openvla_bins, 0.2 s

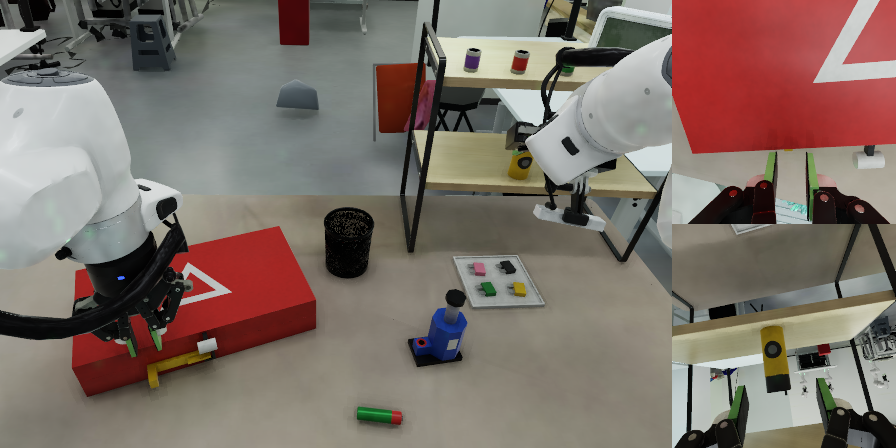R 303 -112 698, 1 2 100, -99 -12 2, 66. L -244 153 599, -1 80 59, 95 -18 27, 24. Camera 582, 3 -79 -61

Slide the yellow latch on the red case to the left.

128 128 128 129 127 122 206 127 132 125 123 124 124 74
